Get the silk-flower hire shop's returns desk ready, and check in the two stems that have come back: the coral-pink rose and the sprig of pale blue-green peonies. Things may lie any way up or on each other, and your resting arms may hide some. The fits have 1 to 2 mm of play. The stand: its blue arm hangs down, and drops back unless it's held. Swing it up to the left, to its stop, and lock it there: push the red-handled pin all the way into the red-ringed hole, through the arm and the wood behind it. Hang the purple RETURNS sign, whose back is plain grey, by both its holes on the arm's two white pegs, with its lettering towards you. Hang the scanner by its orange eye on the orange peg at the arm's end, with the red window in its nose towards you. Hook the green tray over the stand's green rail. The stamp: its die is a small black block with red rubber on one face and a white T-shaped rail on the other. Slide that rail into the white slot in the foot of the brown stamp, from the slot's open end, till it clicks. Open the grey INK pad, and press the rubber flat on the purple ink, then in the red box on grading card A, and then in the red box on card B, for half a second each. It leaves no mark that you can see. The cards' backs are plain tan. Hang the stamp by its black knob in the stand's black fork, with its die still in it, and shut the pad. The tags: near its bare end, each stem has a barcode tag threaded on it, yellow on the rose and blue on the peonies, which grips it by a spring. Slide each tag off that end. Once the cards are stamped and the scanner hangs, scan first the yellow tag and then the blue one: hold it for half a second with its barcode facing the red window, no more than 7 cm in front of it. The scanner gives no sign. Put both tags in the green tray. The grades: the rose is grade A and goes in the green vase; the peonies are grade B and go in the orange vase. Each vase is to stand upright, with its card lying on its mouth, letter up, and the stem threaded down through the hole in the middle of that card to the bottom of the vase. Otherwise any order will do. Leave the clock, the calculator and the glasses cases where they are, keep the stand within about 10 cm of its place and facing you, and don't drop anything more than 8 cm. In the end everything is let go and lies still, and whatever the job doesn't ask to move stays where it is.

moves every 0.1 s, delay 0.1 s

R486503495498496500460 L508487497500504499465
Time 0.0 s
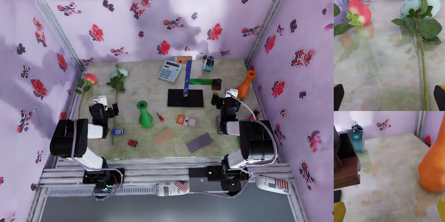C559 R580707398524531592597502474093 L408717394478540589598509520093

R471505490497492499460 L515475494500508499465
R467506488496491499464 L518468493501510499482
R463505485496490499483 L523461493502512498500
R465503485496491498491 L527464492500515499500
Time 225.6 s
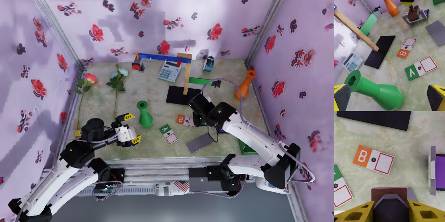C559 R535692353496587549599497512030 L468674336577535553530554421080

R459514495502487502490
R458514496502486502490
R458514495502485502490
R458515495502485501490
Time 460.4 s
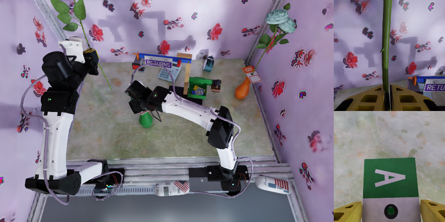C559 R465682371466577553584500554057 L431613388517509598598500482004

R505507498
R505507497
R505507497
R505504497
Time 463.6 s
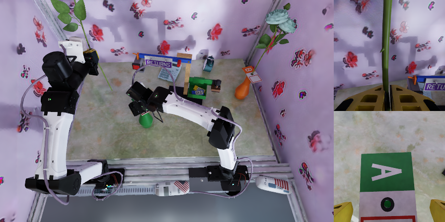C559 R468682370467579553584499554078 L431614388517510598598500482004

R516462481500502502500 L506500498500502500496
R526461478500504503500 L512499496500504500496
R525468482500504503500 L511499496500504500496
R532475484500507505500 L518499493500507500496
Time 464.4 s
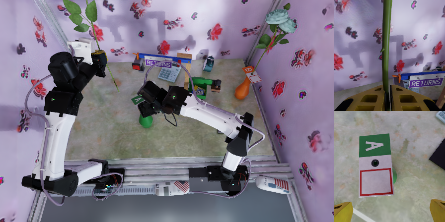C559 R484671359467579552587504549078 L443614385530511595595500470004

R533491493501512512500 L534497484501512500496
R526490496502511511500 L534498483501512500496
R518490501502510510500 L532499483501512500496
R512494503502508508500 L525500486501509500496
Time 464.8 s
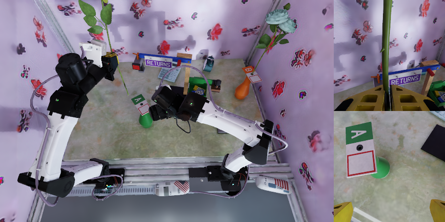C559 R494669354465576555590511542078 L456614380544511589590500455004

R507495505502506506500 L520501487501507500496
R503494506502505505500 L518502489501506500496
R501494506502504505500 L517502489501506500496
R501494506502504504500 L513503491501505500496
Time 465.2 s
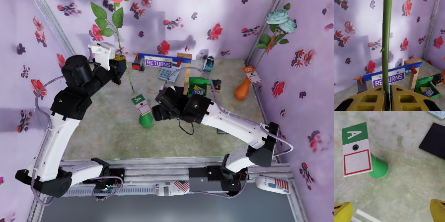C559 R495669354465576555591513540078 L464614376553511584585500447004

R501494505502504504500 L510503494501504500496
R501494505502504504500 L508503495501503500496
R501494504502503503500 L508503495501503500496
R501496503501502502500 L508504496
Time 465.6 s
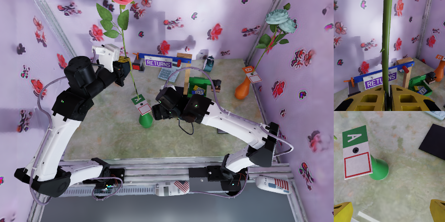C559 R496668355464574557591515538078 L467614374556511582582500443004

R500498502 L507504496501502500496
L506504498501502500496
L504504500
L503504501
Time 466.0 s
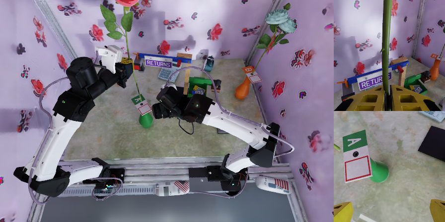C559 R496668356464574557592515537078 L469614373559511580581500441004

L502504501
L500504502
L499504503
L499504503
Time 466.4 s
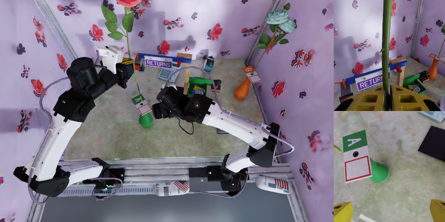C559 R496668356464574557592515537078 L470614372560511580580500440004

L499504503
L499502502
L498497501
L498494499
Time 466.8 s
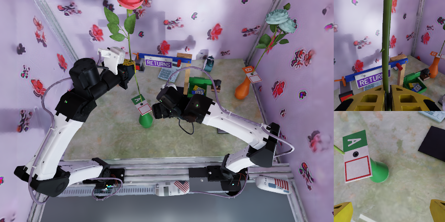C559 R496668356464574557592515537078 L470616374559512580581499441004

L499494499
L499496498
L499497498
L499499498
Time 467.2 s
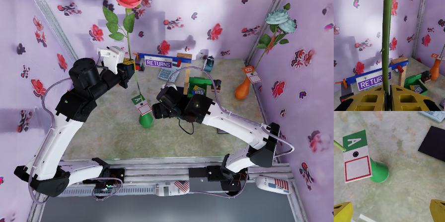C559 R496668356464574557592515537078 L470615374559510580581500441004

hold
hold
hold
hold
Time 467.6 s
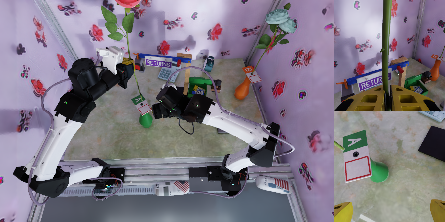C559 R496668356464574557592515537078 L470614373559510580581500441004

L500504500
L500507501500501501496
L499511501501501502496
L499511501
L499509500503501501496
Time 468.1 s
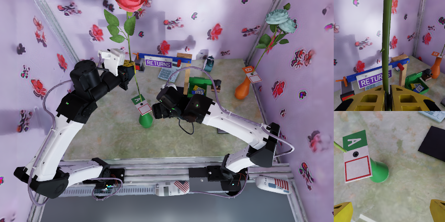C559 R496668356464574557592515537078 L470619373558512580581501441004

L499504500503500500496
L499501500503500500496
L499501500
L499503500
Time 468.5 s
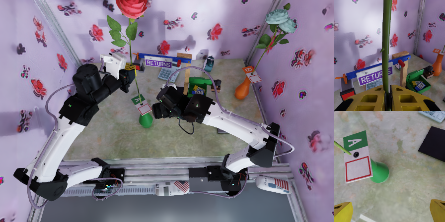C559 R496668356464573558591516537078 L470621373559511580581503441004

L499503500
L499502501
L499501501
hold
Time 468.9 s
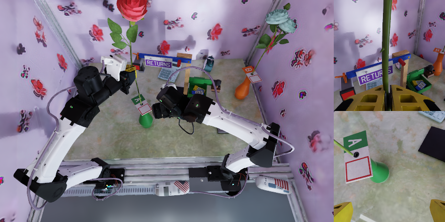C559 R496668356464573558591516537078 L470623373559511580581503441004

hold
L499498500
L499498500
hold
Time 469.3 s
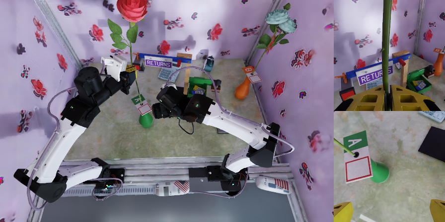C559 R496668356464573558591516537078 L470623373559510580581504441004

hold
hold
hold
hold
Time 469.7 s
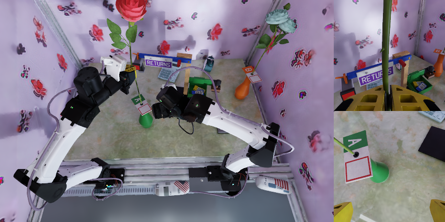C559 R496668356464573558591515537078 L470623374558510581581504441004

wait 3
L501501499
L500502499
L500503499
L500503499
L501503500501501500496
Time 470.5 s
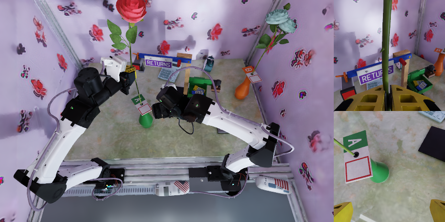C559 R496668356464574558591515537078 L469624373558510581581504441004

L501502500
L501502500
hold
L501501499
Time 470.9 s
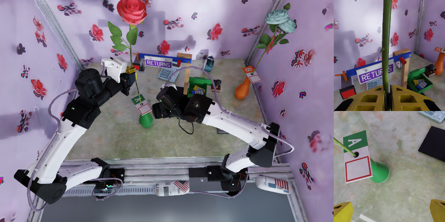C559 R496668356464574558591515537078 L469625374558510581581504441004

L501502499
L501502499
L501502500
L501503500
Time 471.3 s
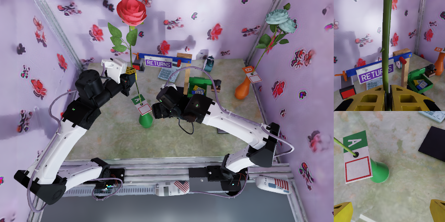C559 R496668356464574558591515537078 L469626374558510581581504441004

L501503500
L501504499
L501504499
L501505499
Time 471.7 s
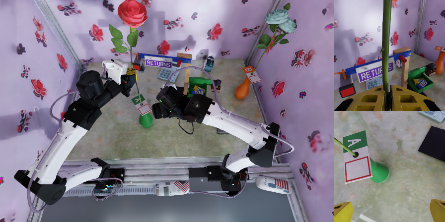C559 R496668356464574557592515537078 L469628374558510581581504441004

L501505500
L501505500
L501504500
L501502500
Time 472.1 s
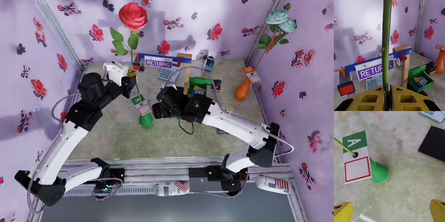C559 R496668356464574557592515537078 L470630374558511581581504441004

hold
L501498499
L501498499
hold
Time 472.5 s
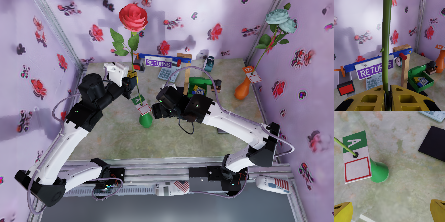C559 R496668356464574557592515537078 L470630374558510581581504441004

hold
hold
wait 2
R508499503501502500500 L500503500
R516498506501503501500 L500506500
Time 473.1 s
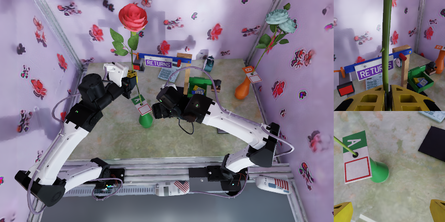C559 R496668356464574558592515537078 L470630374559509580580504441004

R526497509501505501500 L500513499
R534496508501505502500 L500518500
R538495504502505502500 L500523500
R538495502502504502500 L501524500
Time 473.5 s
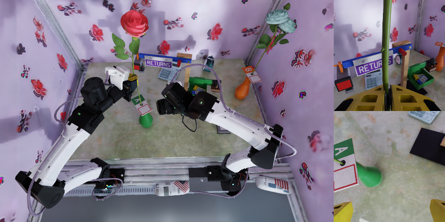C559 R504667361468573561594517530078 L470637373559511580580504441004

R536497501502504501500 L501525500
R536501500502504500500 L500525500
R534503499501503500500 L500524501503499499496
R532503497501503500500 L500524501503499499496
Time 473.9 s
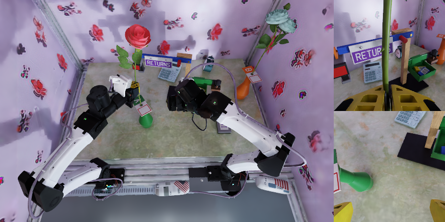C559 R515665363471571564596518523078 L469649373559513580580504441004

R521502496 L500523501503499498496
R511503495 L500524502503499498496
R505504495 L500523502503499498496
R504505495 L500520502503499498496
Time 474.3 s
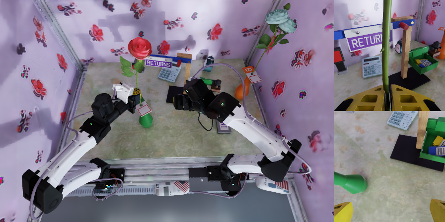C559 R519665363472570565596519521078 L469660373559513580580504440004

R504505495 L500510502503499498496
R504505495 L500507502503499498496
R504502496 L501507502503499499496
R502499498 L501511502
